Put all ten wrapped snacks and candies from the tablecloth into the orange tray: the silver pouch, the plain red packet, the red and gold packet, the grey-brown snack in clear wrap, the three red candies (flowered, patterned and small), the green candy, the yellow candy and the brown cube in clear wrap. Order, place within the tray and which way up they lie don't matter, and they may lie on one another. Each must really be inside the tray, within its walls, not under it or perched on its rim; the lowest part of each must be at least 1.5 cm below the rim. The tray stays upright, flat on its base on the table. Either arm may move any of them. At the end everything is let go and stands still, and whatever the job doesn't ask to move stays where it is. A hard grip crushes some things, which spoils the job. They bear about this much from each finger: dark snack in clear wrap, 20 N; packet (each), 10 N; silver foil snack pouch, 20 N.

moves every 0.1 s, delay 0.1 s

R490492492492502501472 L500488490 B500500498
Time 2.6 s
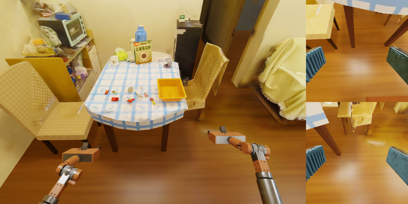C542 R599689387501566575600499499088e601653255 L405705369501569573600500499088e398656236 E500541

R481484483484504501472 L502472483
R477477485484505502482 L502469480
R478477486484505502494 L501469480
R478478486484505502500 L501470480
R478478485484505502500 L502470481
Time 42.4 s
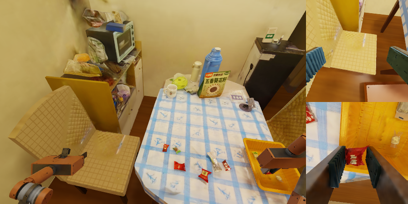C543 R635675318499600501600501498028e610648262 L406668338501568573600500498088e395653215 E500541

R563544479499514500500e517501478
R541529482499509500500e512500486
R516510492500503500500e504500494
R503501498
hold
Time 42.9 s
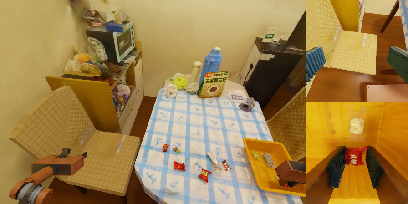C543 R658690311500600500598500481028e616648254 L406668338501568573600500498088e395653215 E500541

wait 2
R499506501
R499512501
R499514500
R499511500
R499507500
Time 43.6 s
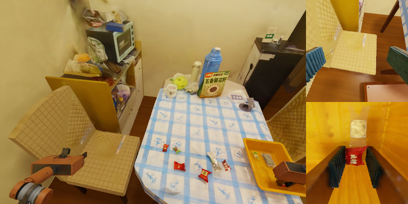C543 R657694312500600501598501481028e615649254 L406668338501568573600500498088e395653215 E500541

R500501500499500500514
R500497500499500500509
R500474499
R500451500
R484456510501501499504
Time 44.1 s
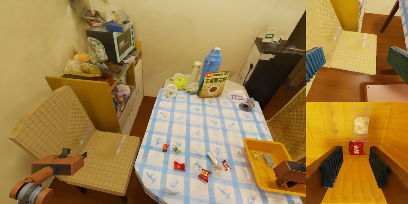C543 R656688311499600499598501481037e615648256 L406668338501568573600500498088e395653215 E500541

R465467517
R457470519
R458470518
R476484511
R495496504
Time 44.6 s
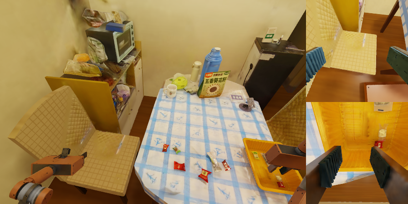C543 R639671319499600500598501481040e612646267 L406668338501568573600500498088e396653215 E500541

hold
hold
hold
R493503506500498500500e496500502
R473511522500493502500e486500508
R446520540499487504500e473498517
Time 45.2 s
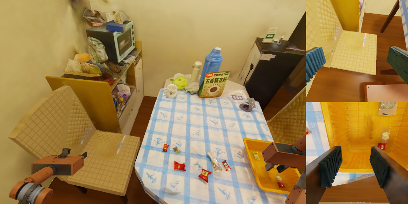C543 R636671321499600500599501483040e609646269 L406668338502568573600500498088e395653215 E500541

R420525552498482505500e462496524
R397526557499478505500e454492527
R381523555500476503500e449488528
R374518546500475501500e448484528
R377513535501476499500e449481525
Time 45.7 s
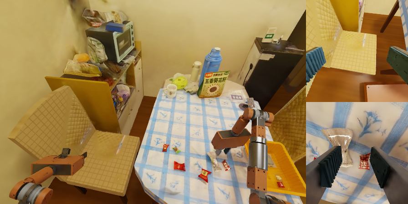C543 R585684350494600497597507521040e588642281 L406668338501568573600500498088e396653215 E500541

R389509524503478497500e454480520
R408505513503482497500e461482516
R434503506502487497500e471485511
R462501503501492498500e483490507
R487500501501497499500e494496503
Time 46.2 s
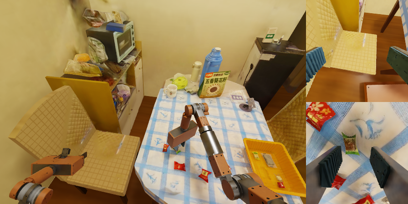C543 R536689359499600499585502553040e567633290 L406668338501568573600500498088e396653215 E500541

R498500500
hold
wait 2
R501506499
R502511498
R502513497
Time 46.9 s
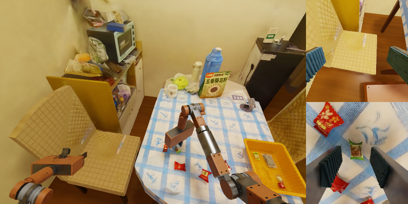C543 R535690360499600501584501553040e566633290 L406668338501568573600500498088e396653215 E500541

R501513498
R501513499
R500511500
R500509499
R500504499499501500478
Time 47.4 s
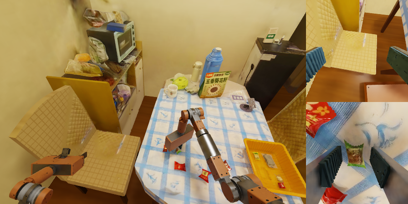C543 R535696359499600501585501553040e567634289 L406668338501568573600500498088e396653215 E500541

R500500500499500500478
R500498501500500500487
R500497500500500500493
R500475500500500500493
R500452501500500500493
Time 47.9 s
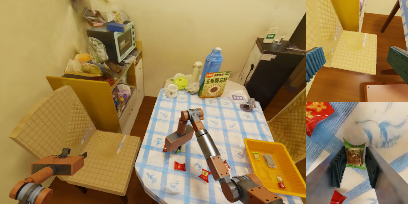C543 R536695358499600499585501553025e567634289 L406668338501568573600500498088e396653215 E500541

R514451499501508500490
R529457495501517500490
R519477497501510500504
R504495500
R500500499500500500490
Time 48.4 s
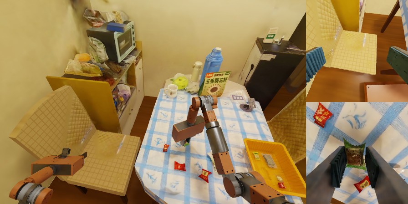C543 R544676357500600500592500540025e569633291 L406668338501568573600500498088e396653215 E500541

hold
R500500500500500500504
R512502500499502501500e506502499
R543506499498507502490e522508496
R583510495497514502490e541514492
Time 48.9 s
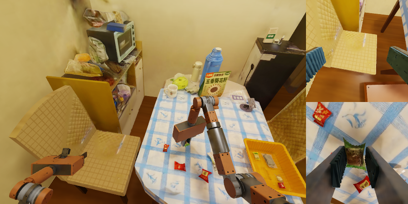C543 R547676357498600499593502538025e572634290 L406668338501568573600500498088e396653215 E500541

R617511486496519502504e558517486
R639507475497523502500e569516479
R649498464500524500490e573512474
R645488455501523497504e571507471
R626480452502520495500e564501472
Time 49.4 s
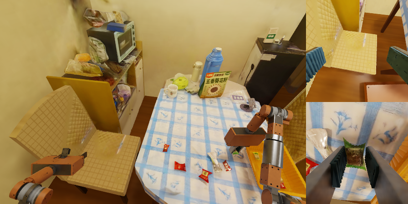C543 R615678344495600497600505500025e603641281 L406668338501568573600500498088e395653215 E500541

R596478458503515495490e549498475
R557485473502509497490e530497485
R521494489501503499504e511498494
R504499497
R500500500500500500490
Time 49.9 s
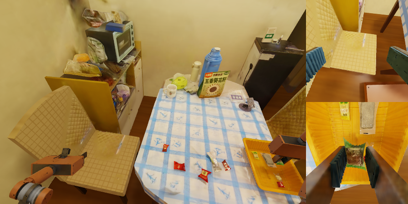C543 R650671329500600501598500481025e622641272 L406668338501568573600500498088e395653215 E500541

hold
R500500500500500500504
R500506500
R500512501499500500490
R499513500
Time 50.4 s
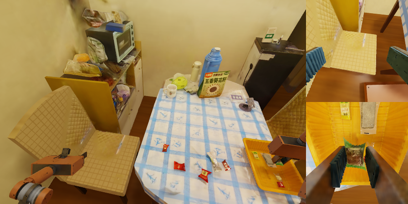C543 R650672329500600501598501482025e622641271 L406668338501568573600500498088e395653215 E500541

R499513500500500500504
R499514500
R499514499500500500490
R500514499
R500514499499501500504
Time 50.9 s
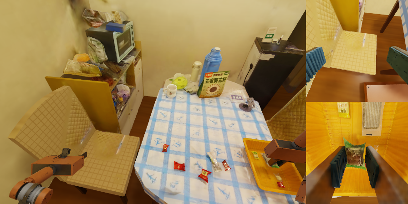C543 R650680330500600501598500482025e620643269 L406668338501568573600500498088e395653215 E500541

R500514499
R499514500500500500490
R499513500
R500513499500500500504
R500513499
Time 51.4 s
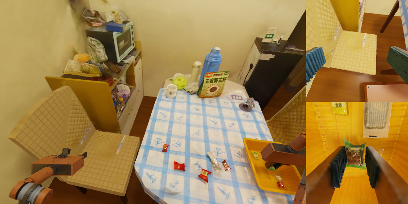C543 R650687330500600500598500481025e618644267 L406668338501568573600500498088e395653215 E500541

R500514499500500500490
R500514500
R499513500499500501504
R499510499
R500508499500500500490
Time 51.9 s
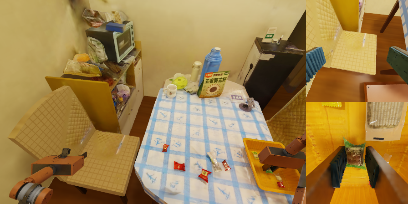C543 R650694329499600500598500481025e617645265 L406668338501568573600500498088e395653215 E500541

R500502500500500500514
R499497500500500500509
R500473501
R500451500
R483456507501504499509
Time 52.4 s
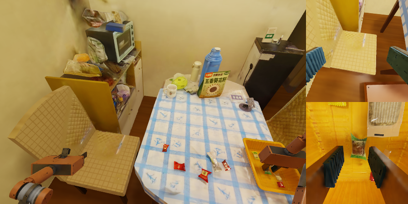C543 R649688329499600499598501481034e616645266 L406668338501568573600500498088e395653215 E500541

R463467512501508499509
R454470514501504500500
R455470514
R475483508
R494496503
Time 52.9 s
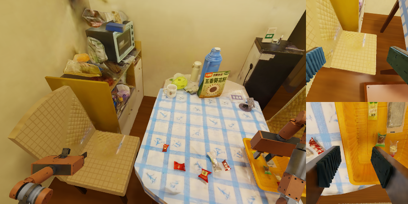C543 R630670334500600500597500475043e609643276 L406668338501568573600500498088e396653215 E500541

hold
hold
hold
R494503504499500501500e496499503
R476511515499501502500e486499508
R451519529498501503500e472498513
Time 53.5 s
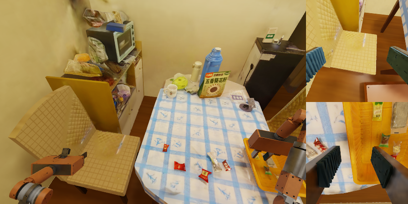C543 R628671336499600499596501474043e606642278 L406668338502568573600500498088e395653215 E500541

R426525538497501504500e458494519
R405527542498501504500e448491521
R389525540498499503500e442487520
R379520534e439482520
R375514526500498499500e439478516
